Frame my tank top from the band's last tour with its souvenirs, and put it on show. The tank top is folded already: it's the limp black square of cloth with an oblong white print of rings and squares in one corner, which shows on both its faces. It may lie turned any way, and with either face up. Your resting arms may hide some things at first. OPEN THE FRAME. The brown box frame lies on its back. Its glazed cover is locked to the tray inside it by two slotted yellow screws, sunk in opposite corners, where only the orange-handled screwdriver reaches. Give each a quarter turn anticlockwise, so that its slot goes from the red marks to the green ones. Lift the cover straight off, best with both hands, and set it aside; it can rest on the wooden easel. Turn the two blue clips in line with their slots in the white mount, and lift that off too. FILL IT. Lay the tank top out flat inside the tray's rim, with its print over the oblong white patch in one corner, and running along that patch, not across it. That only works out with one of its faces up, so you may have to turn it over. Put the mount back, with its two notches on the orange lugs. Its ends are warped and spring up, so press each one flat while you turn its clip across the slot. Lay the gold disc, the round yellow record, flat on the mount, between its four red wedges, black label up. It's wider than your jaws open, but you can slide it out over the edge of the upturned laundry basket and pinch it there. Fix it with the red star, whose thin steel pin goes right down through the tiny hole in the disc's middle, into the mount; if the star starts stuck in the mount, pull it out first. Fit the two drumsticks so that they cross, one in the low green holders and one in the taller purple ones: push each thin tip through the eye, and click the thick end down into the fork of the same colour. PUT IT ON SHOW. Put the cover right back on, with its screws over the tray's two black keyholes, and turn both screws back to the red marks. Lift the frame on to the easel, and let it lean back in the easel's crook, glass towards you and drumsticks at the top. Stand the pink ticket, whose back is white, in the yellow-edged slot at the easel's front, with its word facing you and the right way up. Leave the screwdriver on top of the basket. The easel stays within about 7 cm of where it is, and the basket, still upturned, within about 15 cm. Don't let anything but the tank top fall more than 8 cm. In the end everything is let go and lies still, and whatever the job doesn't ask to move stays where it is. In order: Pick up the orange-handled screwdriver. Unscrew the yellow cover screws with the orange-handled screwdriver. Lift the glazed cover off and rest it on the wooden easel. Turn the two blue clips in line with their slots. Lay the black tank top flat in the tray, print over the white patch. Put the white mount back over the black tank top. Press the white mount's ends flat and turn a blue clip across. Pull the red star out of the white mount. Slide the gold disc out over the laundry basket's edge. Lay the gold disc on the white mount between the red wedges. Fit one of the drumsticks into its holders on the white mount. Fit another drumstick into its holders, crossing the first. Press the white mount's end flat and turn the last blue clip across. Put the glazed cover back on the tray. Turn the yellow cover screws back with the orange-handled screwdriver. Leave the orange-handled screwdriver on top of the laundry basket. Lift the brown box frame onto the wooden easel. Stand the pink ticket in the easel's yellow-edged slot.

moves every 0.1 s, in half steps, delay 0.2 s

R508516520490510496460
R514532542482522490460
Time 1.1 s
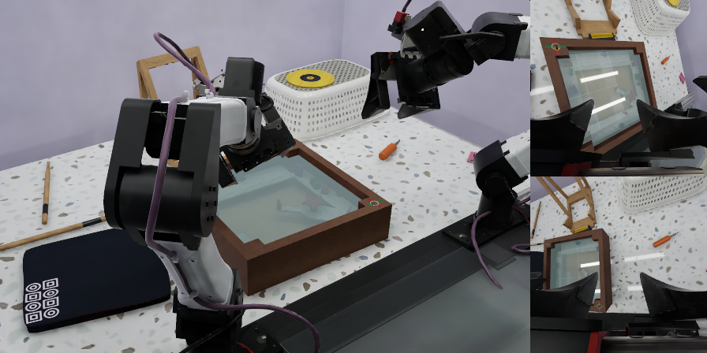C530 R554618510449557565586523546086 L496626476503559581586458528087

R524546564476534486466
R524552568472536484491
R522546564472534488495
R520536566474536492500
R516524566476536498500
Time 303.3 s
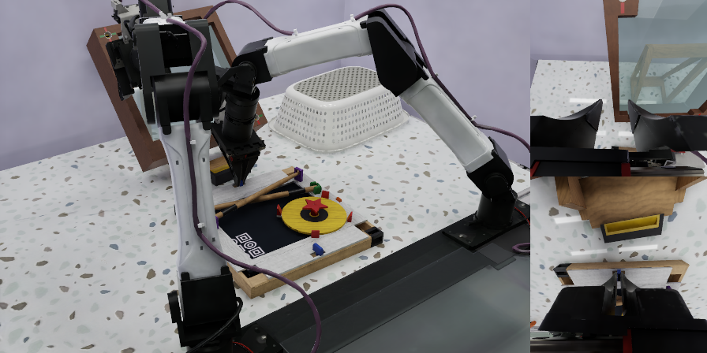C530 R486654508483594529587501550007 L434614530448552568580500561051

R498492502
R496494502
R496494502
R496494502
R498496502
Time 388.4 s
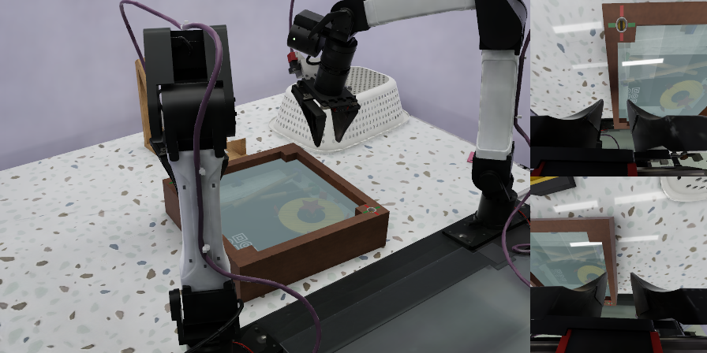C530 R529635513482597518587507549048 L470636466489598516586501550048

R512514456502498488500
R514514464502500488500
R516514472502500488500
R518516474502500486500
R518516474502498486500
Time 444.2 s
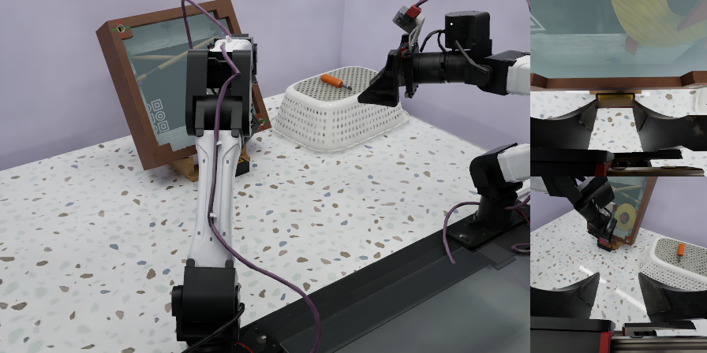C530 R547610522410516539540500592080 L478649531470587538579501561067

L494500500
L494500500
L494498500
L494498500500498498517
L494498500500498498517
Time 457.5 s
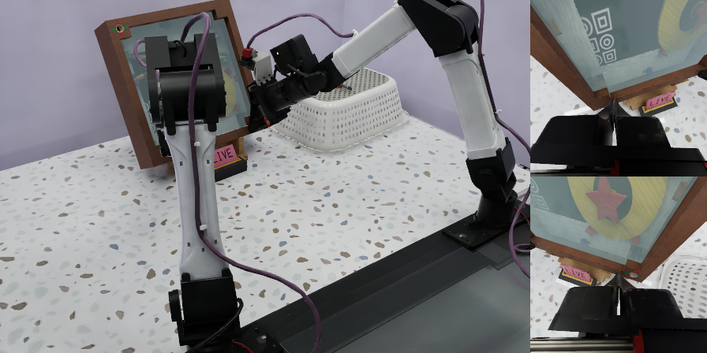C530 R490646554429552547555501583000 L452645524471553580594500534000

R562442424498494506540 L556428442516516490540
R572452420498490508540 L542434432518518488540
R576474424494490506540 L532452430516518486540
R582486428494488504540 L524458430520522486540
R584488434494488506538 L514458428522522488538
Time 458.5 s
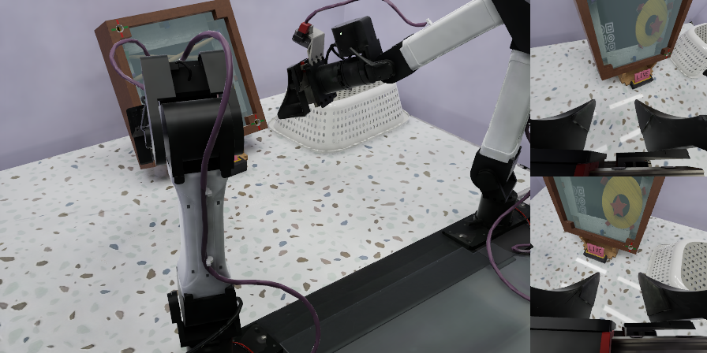C530 R514625538418536545550505586079 L456627496483536592597488523079

R590512430496482498500 L522462420524534506500
R588522430494482496500 L522466422522534508500
R588530426492480494500 L524466424522534512500
R586536424490480492500 L526470426520536514500
R578542424488478490500 L528476432518534514500
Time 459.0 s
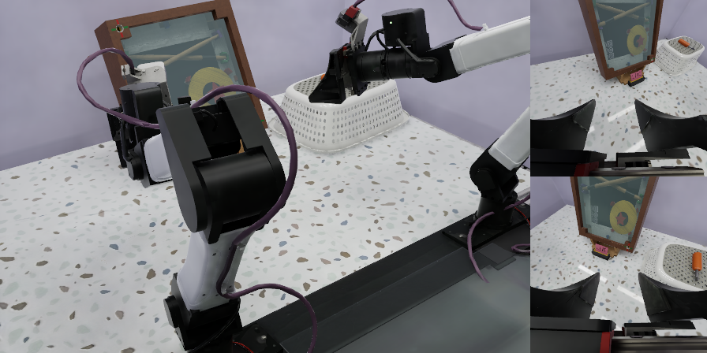C530 R529613532412521543545503589079 L454617480491518598599489511079

R568544438488484488500 L524484444512528512500
R556550450488488488500 L522496458506522508500
R546558460486492486500 L518504470502518504500
R540564466484494486500 L514514476498514502500
R532564470484494486500 L514520480496512500500
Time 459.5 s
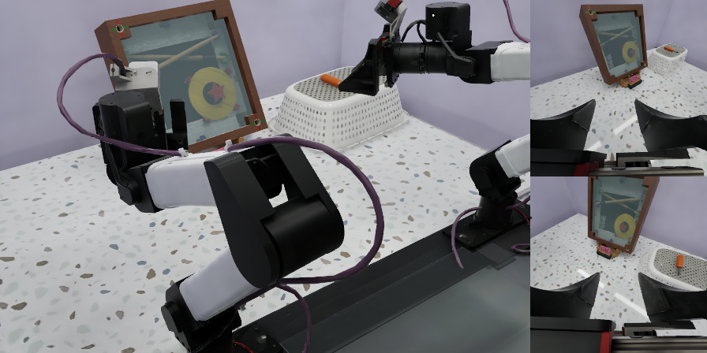C530 R540605526409512541541498591079 L453609470497505600600498503079

R528566472482496486500 L514520482496510500500
R524566474482496486500 L514520482496510500500
R522566474482496486500 L512522484496508498500
R522566476482496488500 L510522484496508498500
R520566478482496488500 L510522486496508498500
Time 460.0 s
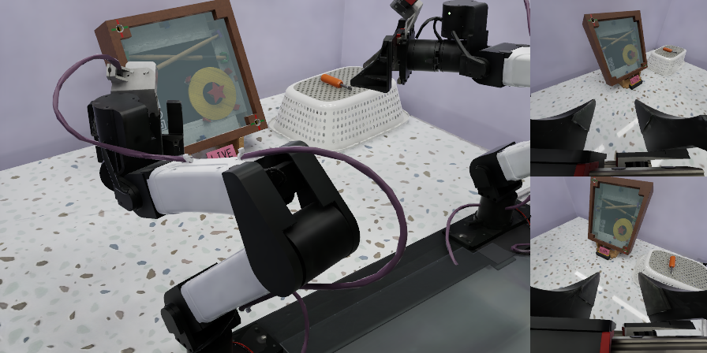C530 R544602525409508541541496591079 L452607467497503600600501503079

R516568478480496486500 L512522490496508498500
R510570478480496486500 L516522494494510496500
R506572478478494484500 L518524496494510496500
R506572478478496486500 L516524496494510496500
R506572480478496486500 L514524496494508496500
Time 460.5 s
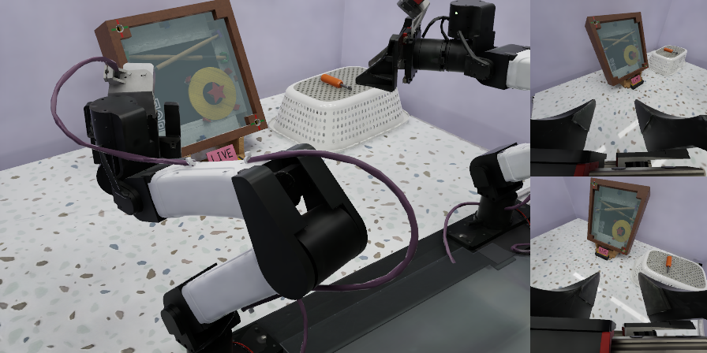C530 R546601525410507542542494591079 L451607466497502600600502503079

R506570480478496486500 L512522496494506496500
R506564482480496486500 L510518498496504496500
R504546486484496490500 L506512498
R502528490490498494500 L504510498
R502514494 L502504500
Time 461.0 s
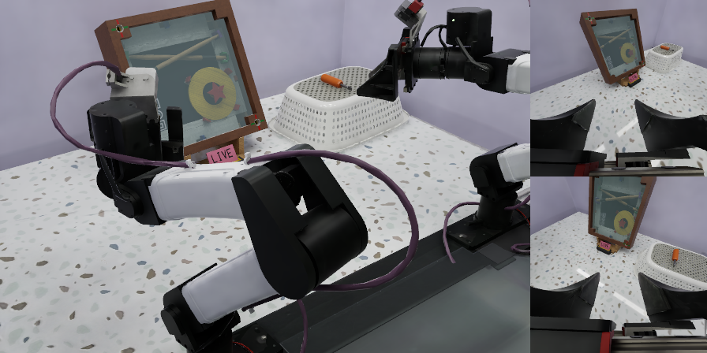C530 R547609523409514540540499592079 L453609465500503600600501500079

R502504498
hold
R498496500
R498496502
R498496502
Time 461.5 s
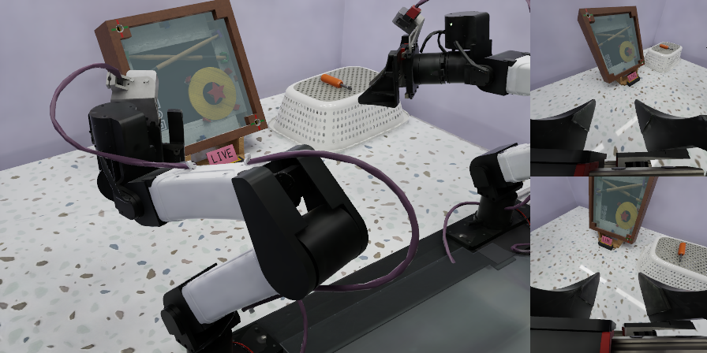C530 R547611522409517539540500592079 L453610465500504600600500499079

R500496504
R500496502
R500496502
R498496502
R500496502
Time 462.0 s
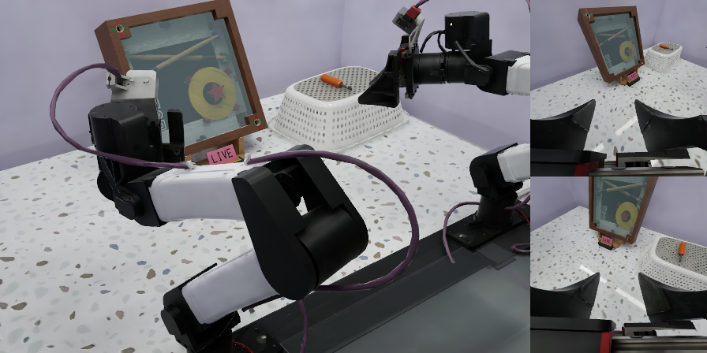C530 R547611522409517539540500592079 L453610465500504600600500499079

R500496502
R500496502
hold
R500496502
R500496502
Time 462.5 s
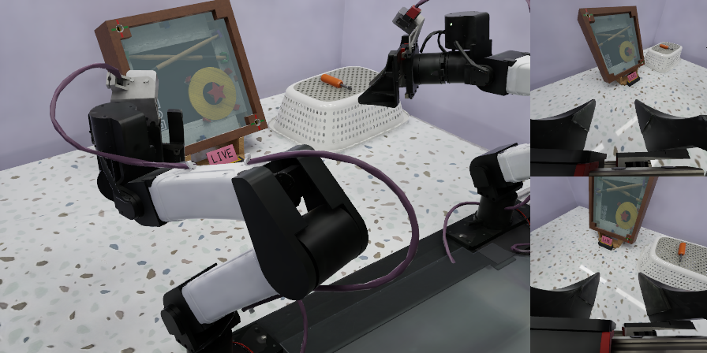C530 R547611522409517539540500592079 L453610465500504600600500499079

done
